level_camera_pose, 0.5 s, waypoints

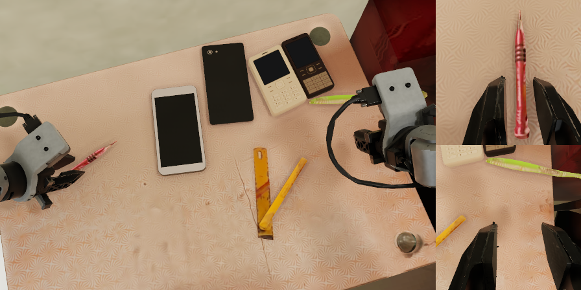R 214 636 238, -12 87 48, 97 0 24, 38. L -220 723 216, 51 76 40, 62 -1 -78, 23. Camera 735, 0 94 33, 100 0 0
R553659310488587548597500524038 L445681304551576540562499422023

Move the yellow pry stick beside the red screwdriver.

R554659310488587548597500524038 L446680304553575540561499421026
